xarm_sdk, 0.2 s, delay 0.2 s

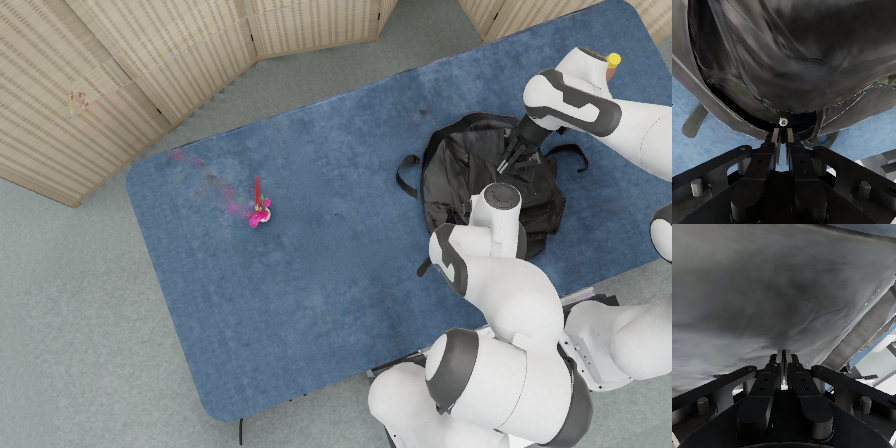R 456 -156 97, -38 48 -79, -92 -29 27, 1. L 260 -15 70, -29 0 -96, -31 -94 10, 6. Camera 248 360 1383, 15 -5 -99, -31 -95 0
right.set_servo_cartesian([456.0, -156.0, 97.0, 161.0, 33.6, -83.1])
right.set_gripper_position(14)
left.set_servo_cartesian([259.6, -15.4, 69.5, 174.1, 16.0, -20.0])
left.set_gripper_position(64)

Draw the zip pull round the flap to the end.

right.set_servo_cartesian([458.9, -155.3, 67.0, 161.3, 33.5, -83.0])
right.set_gripper_position(0)
left.set_servo_cartesian([248.7, -40.0, 71.5, 174.2, 17.9, -4.6])
left.set_gripper_position(1)
